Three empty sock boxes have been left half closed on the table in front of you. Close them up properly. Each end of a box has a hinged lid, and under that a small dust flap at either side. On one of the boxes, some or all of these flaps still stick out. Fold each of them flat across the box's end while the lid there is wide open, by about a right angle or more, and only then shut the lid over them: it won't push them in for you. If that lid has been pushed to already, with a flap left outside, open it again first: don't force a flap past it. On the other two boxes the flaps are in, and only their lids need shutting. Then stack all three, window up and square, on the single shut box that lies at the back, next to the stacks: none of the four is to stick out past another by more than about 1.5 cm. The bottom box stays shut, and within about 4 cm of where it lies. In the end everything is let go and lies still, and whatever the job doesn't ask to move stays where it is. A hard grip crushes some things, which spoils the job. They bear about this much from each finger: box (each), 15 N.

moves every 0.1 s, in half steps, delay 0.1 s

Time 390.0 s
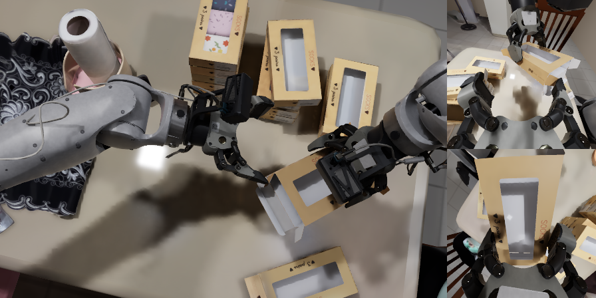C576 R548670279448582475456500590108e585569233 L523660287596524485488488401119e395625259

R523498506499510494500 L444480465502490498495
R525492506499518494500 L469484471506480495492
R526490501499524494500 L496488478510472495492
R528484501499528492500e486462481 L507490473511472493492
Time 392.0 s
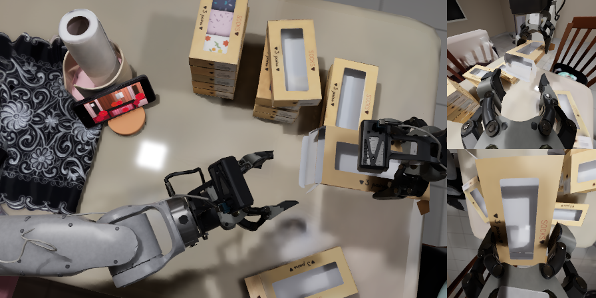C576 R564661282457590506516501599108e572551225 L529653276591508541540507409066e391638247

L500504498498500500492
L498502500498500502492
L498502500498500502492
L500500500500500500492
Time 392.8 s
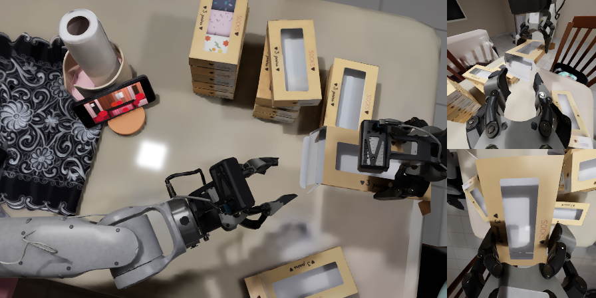C576 R564661282457590505516502599108e571551225 L529653276591509541540506409046e391639247

hold
hold
L521502488498498502500
L542504474494494505500
L548502481
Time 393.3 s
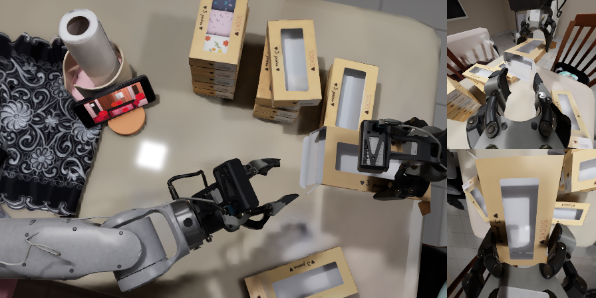C576 R564661282457590505516502599108e571551225 L532655274589512543543506410046e394640247

L540496500
L516500520
L500496524
L493496527
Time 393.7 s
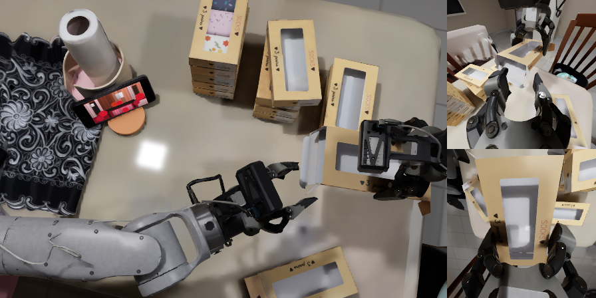C576 R564661282457590505516502599108e571551225 L536655276590512542542504409046e399643249

L491496527
L496496524
L500496524
L508498521
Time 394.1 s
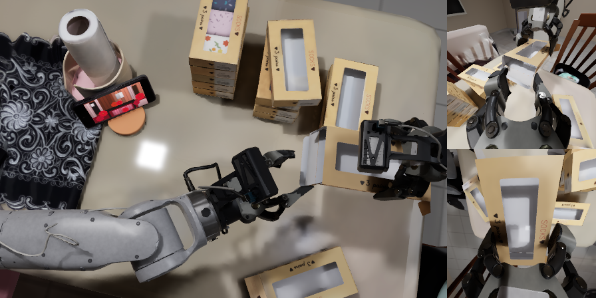C576 R564661282457590505516502599108e571551225 L535655280590512543542505410046e398642250

L512498519
L511496511
L511496505e510510497
L514496501e512512497
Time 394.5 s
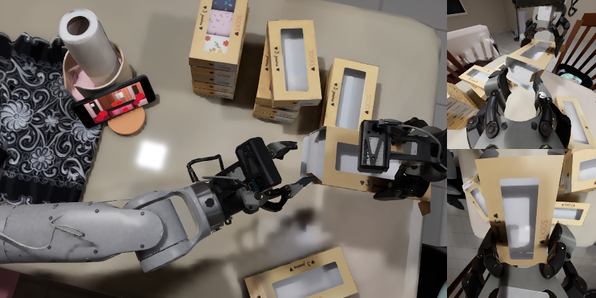C576 R564661282457590505516502599108e571551225 L537655283590512543543505410046e400643251

L516500500
L514500501
L510500501
L510498499
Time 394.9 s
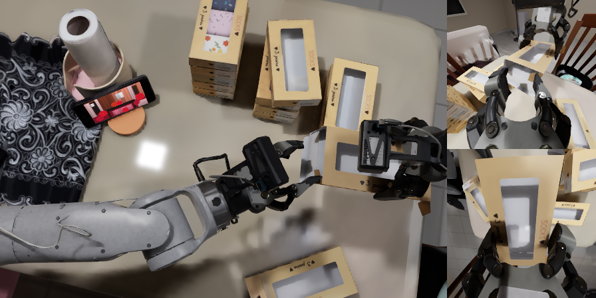C576 R564661282457590505516502599108e571551225 L539655283590512543543505410046e402644251

L508498499
L504498500
hold
hold
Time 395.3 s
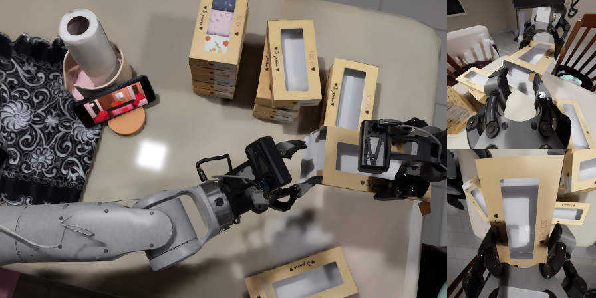C576 R564661282457590505516502599108e571551225 L540655283590512543543505410046e402644251

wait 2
L486496503
L469494507
L459494532
L459496552
L477498567
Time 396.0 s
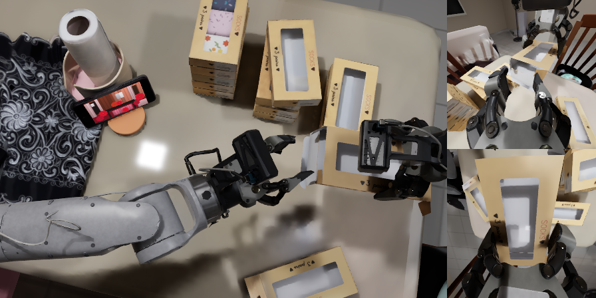C576 R564661282457590505516502599108e571551225 L533655290590512542542504409046e398641251

L493500567
L503498564
L506496560
L504496538e512508503
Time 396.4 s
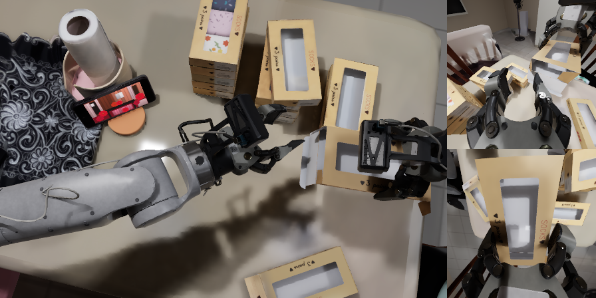C576 R564661282457590505516502599108e571551225 L533654302590512543542505410046e400640252

L516498518e520516500
L529506509
L522504504
L514502497
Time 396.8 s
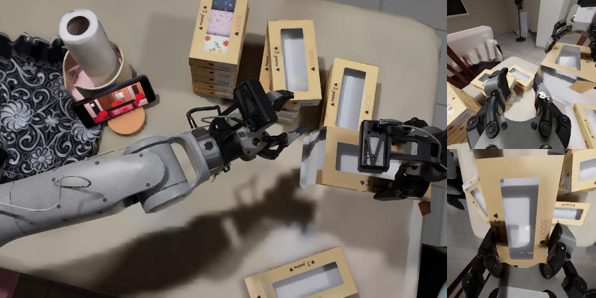C576 R564661282457590505516502599108e571551225 L537655304590512543543505410046e403642253

L511502489
L513502485
L513502485
L509502489
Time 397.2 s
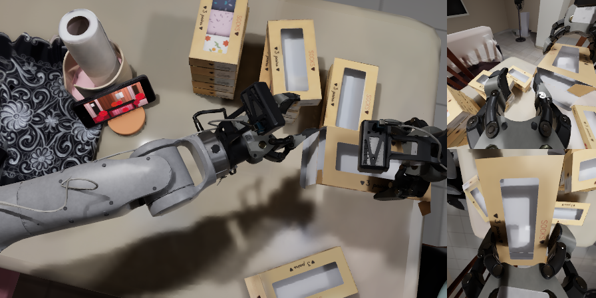C576 R564661282457590505516502599108e571551225 L539655302589511543543505410046e405643254

L509502493
L512502495
L514504495
L510504497
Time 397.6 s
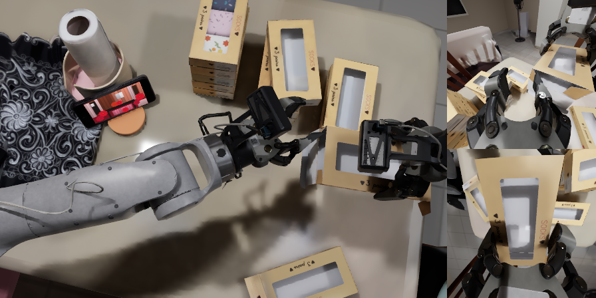C576 R564661282457590505516502599108e571551225 L541655301590512543543505410046e406644254

L508502499
L506500499
hold
hold
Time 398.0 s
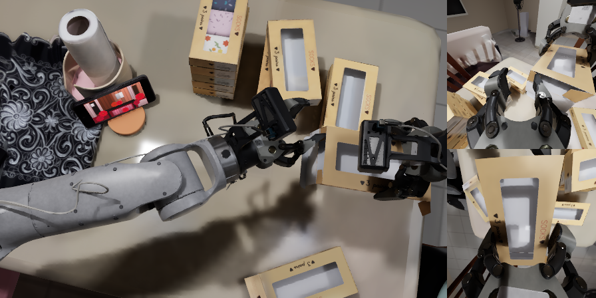C576 R564661282457590505516502599108e571551225 L542655300590512543543505410046e406644254

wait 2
L478500498500500500506
L453500497500500500506
L442514482500500500540
L449524471500500500537
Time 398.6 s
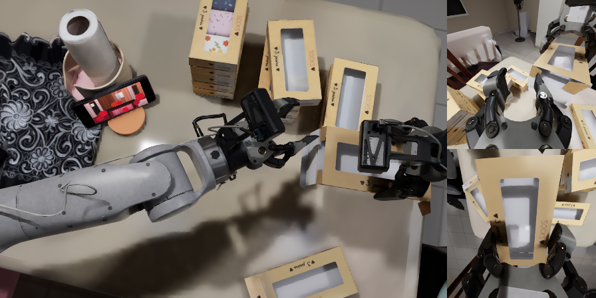C576 R564661282457590505516502599108e571551225 L535655299590511543543505410063e402643252

L458528466498500502524
L473526471498500502539
L487522473500500500534
L492522477500500500522e492512481
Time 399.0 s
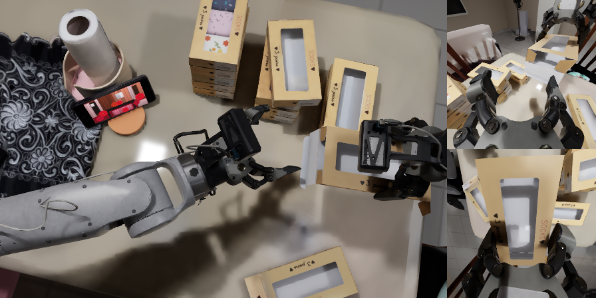C576 R564661282457590505516502599108e571551225 L530661293590512543542506410118e396642247

L492518481498500500505
L495514486
L495510488
L495510488
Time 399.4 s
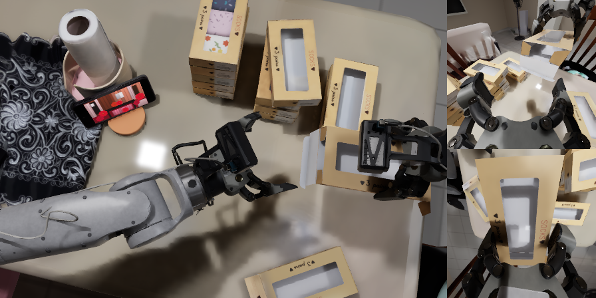C576 R564661282457590505516502599108e571551225 L529663290590512543542505410120e395644245

L495510488
L495510490
L495508490
L495506494
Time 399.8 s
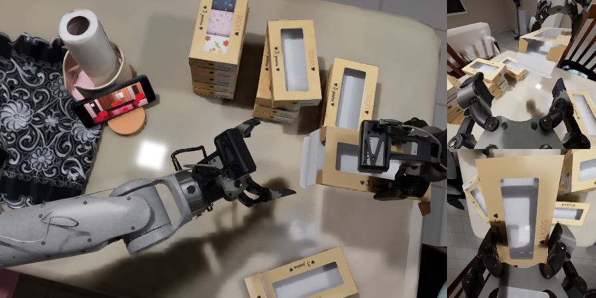C576 R564661282457590505516502599108e571551225 L529665288590512543542505410120e395644245

L498502498
hold
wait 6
L518504500
L536508500
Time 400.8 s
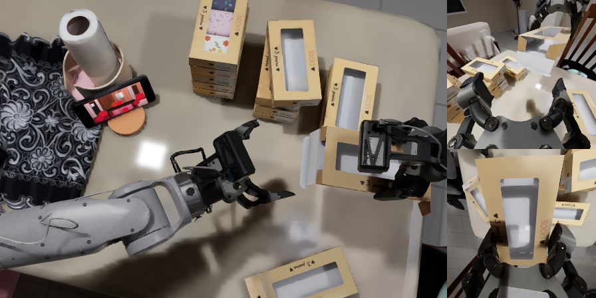C576 R564661282457590505516502599108e571551225 L529665288589512543543505410120e396645245

L548510499
L548508501
L535506510
L522502520
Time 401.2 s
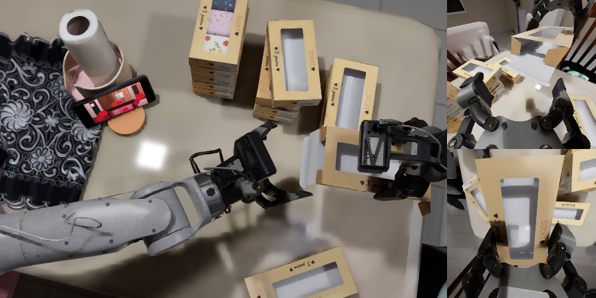C576 R564661282457590505516502599108e571551225 L538667289590512543543505410120e402648246

L509500525
L501496526
L487494525
L478490520
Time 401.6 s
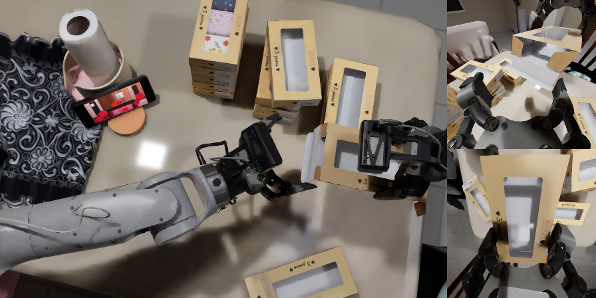C576 R564661282457590505516502599106e571551225 L538667293590512543542504410121e403648248

R500500500500502500506 L476488523e483494494
L480482524e485494495
R500500500500500500506 L481478530
L481476532
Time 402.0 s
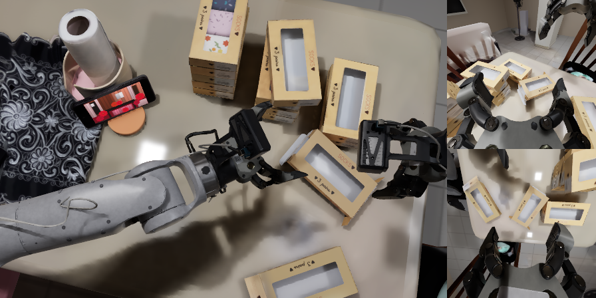C576 R564661282457590505516502599101e570551225 L533664298590512543542504410121e401646248

R502500500502500500506 L491468531502504500500
L499468528500508500500
R500500500500500500506 L512472521500512500500
L523476512500512500500
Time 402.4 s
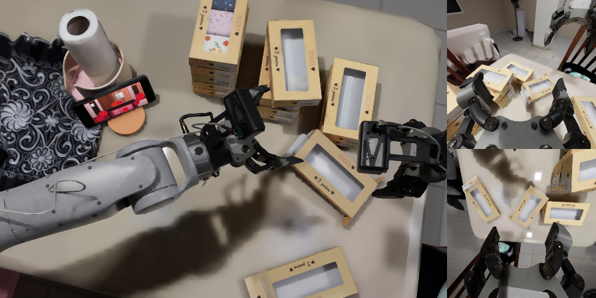C576 R564661282457590506516502599097e570551225 L534659302592512537536504407121e401643251

R500500502500500500506 L528482503500508500500
L526488499
R500500500500500500506 L520494498
L518496498
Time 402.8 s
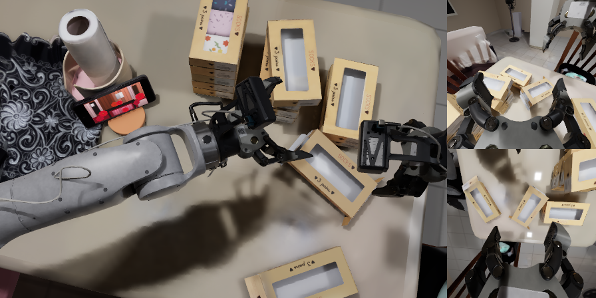C576 R564661282457590506516501599093e570551225 L538657302593512534534504406121e404643253

R500500500500500500506 L516496498
L514496499e514510499
R500500500500500500506 L514500499e514512497
L514502499
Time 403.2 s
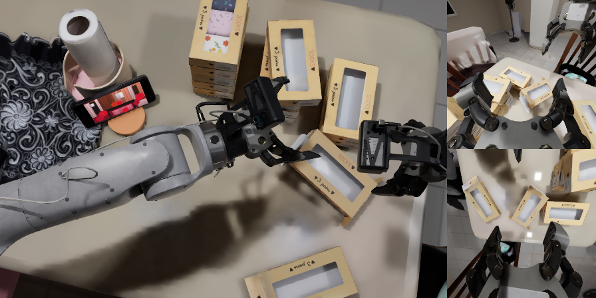C576 R564661282457590506516501599089e570551225 L540656302593512534534504406121e406644253

R500500500500500500506 L510502497
L504500498
R500500500500500500506
hold
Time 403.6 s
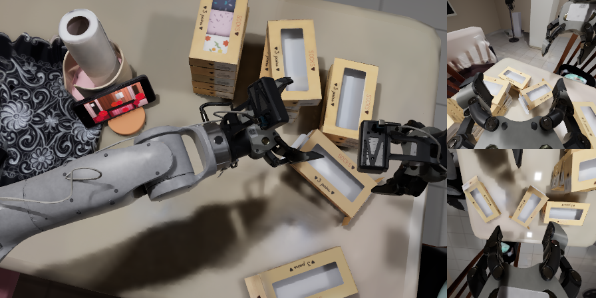C576 R564661282457590506516501599085e570551225 L541656302593512534534504406121e407645253

R500500500500500500506
hold
R500500500500500500506
hold
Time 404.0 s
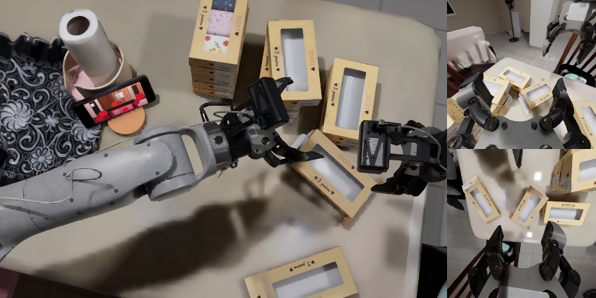C576 R564661282457590506516501599081e570551225 L541656302593512534534504406121e407645253

R500500500500500500506
hold
R500500500500500500506
hold
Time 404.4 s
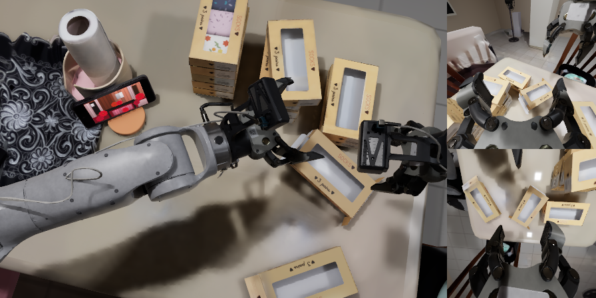C576 R564661282457590506516501599077e570551225 L541656302593512534534504406121e407645253

R500500500500500500506
hold
R500500500500500500506
hold
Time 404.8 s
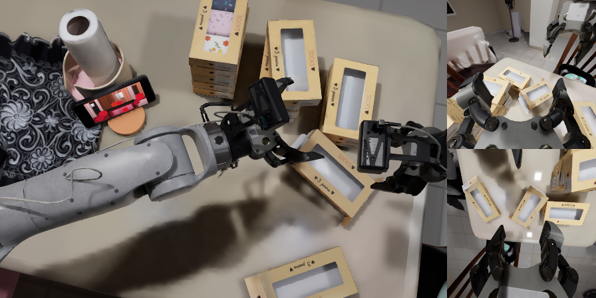C576 R564661282457590506516501599073e570551225 L541656302593512534534504406121e407645253

R500500500500500500506
hold
R500500500500500500506
hold
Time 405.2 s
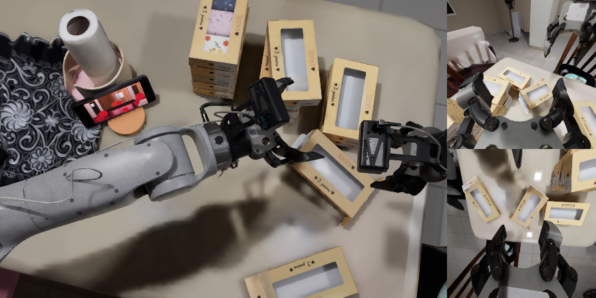C576 R564661282457590506516501599069e570551225 L541656302593512534534504406121e407645253

R500500500500500500506
hold
R500500500500500500506
hold
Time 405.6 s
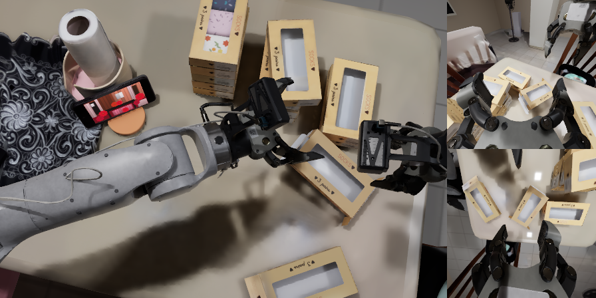C576 R564661282457590506516501599064e570551225 L541656302593512534534504406121e407645253

R500500500500500500506
hold
R500500500500500500506
hold
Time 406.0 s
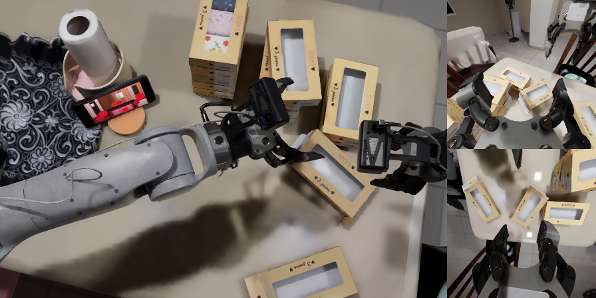C576 R564661282457590506516501599060e570551225 L541656302593512534534504406121e407645253

R500500500500500500506
L502500500
R500500500500500500506 L504500500
hold
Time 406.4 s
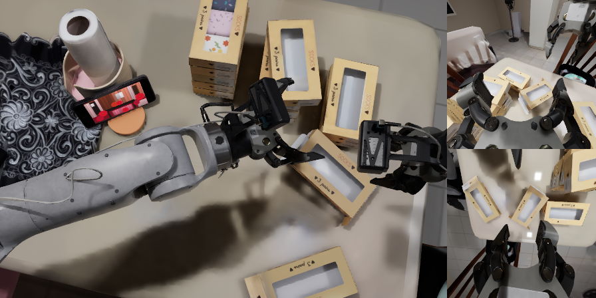C576 R564661282457590506516501599056e570551225 L542656302593512534534504406121e407645253

R500500500500500500506 L502502502
L502502502
R500500500500500500506 L504502502
L504502502
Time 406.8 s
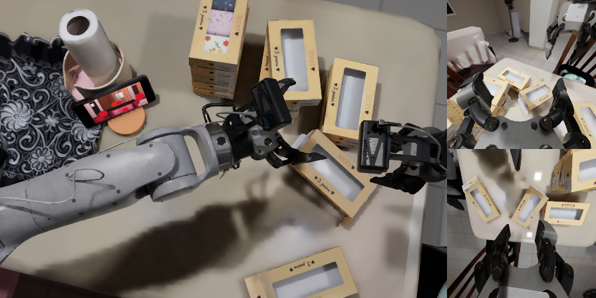C576 R564661282457590506516501599052e570551225 L542656302593512534534504406121e408645253

R500500500500500500506 L504502502
hold
R500500500500500500506 L502500502
L504502502
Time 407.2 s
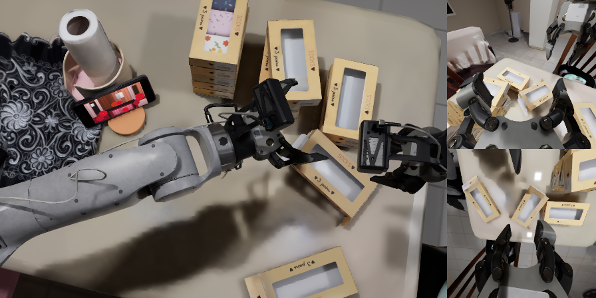C576 R564661282457590506516501599048e570551225 L543656302593512534534504406121e408646253

R500500500500500500506 L504502502
L504502502
R500500500500500500506
hold
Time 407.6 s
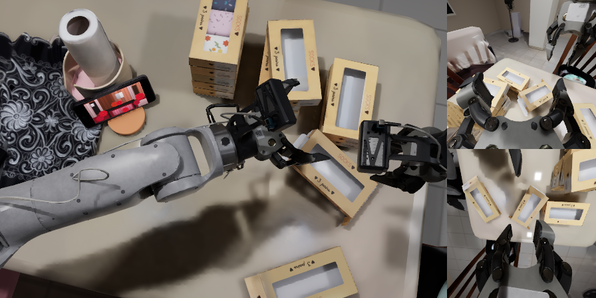C576 R564661282457590506516501599044e570551225 L544656301593512534534504406121e409646253

R500500500500500500506
hold
R500500500500500500506
hold
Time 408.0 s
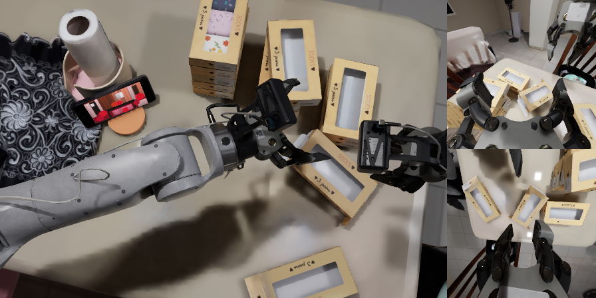C576 R564661282457590506516501599039e570551225 L544656302593512534534504406121e409646253

R500500500500500500506
hold
R500500500500500500506
hold
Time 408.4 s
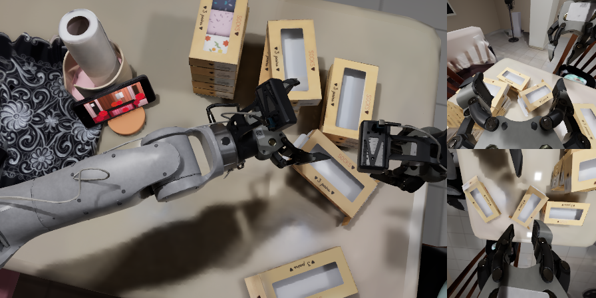C576 R564661282457590506516501599035e570551225 L544656302593512534534504406121e409646253

R500500500500500500506
hold
R500500500500500500506
hold
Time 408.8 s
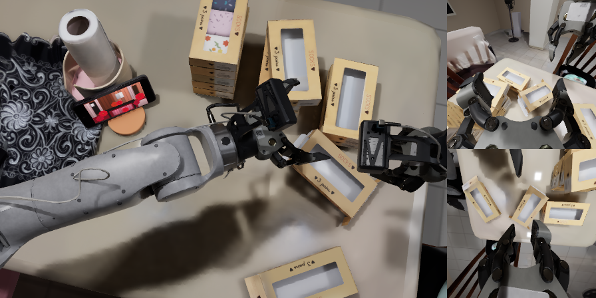C576 R564661282457590506516501599031e570551225 L544656302593512534534504406121e409646253

R500500500500500500506
hold
R500500500500500500506
hold
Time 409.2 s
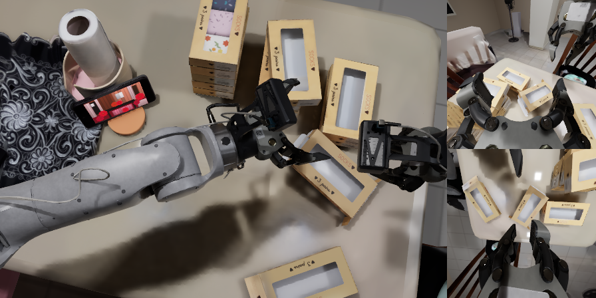C576 R564661282457590506516501599027e570551225 L544656302593512534534504406121e409646253

R500500500500500500506
hold
R500500500500500500506
hold
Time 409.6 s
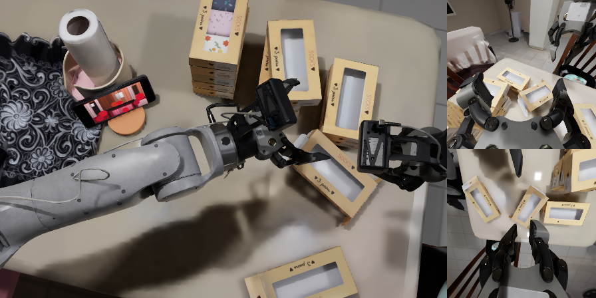C576 R564661282457590506516501599023e570551225 L544656302593512534534504406121e409646253

R500500500500500500506
hold
R500500500500500500506
hold
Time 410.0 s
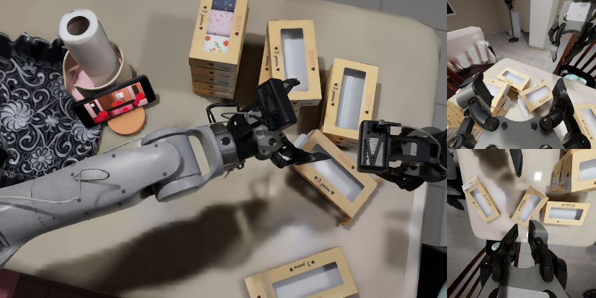C576 R564661282457590506516501599019e570551225 L544656302593512534534504406121e409646253

R500500500500500500506
hold
R500500500500500500506
hold
